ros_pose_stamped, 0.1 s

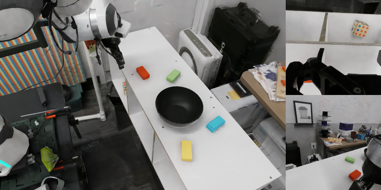R 458 266 347, 14 4 -99, -12 99 3, 89. Camera 339 -445 974, 20 61 -77, 95 -31 0
pose: {position: {x: 0.4578, y: 0.2658, z: 0.3473}, orientation: {x: -0.057, y: 0.996, z: 0.017, w: 0.070}}
gripper: {position: 0.0892}

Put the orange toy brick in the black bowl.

pose: {position: {x: 0.4961, y: 0.2467, z: 0.3663}, orientation: {x: -0.071, y: 0.996, z: 0.012, w: 0.056}}
gripper: {position: 0.0894}
